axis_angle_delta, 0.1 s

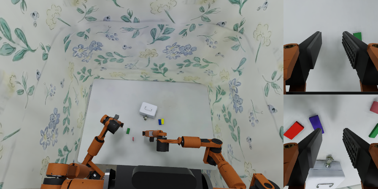R 360 32 66, 24 23 -94, -12 97 20, 33. L 413 243 83, 23 -10 -97, -30 -95 2, 33. Camera 38 51 1327, 45 3 -89, 6 -100 0

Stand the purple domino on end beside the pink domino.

right position: 0.4 -1.5 -1.3; rotation: -0.50 -0.49 0.71 14.4; gripper: 3.5
left position: 0.0 0.0 0.0; rotation: -0.10 0.21 -0.97 0.1; gripper: 3.5
